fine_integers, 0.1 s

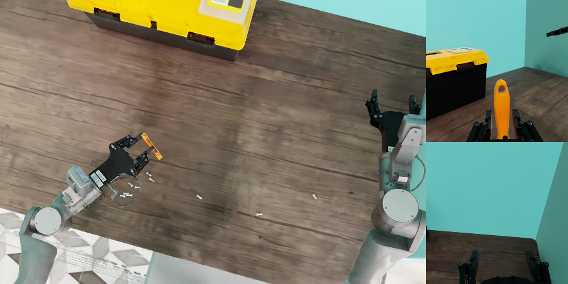R 576 -238 255, 95 12 -27, 12 -99 0, 70. L 361 255 162, 80 -59 6, -59 -81 -2, 30. Camera 167 43 1325, 20 5 -98, 26 -97 0
57593,-23791,25530,-24464,-1516,-18467,7020,36068,25522,16193,17968,-6082,19160,3043

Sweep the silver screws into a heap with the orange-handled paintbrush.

57593,-23791,25530,-24464,-1516,-18467,7020,34822,24364,15916,17970,-6007,19123,0
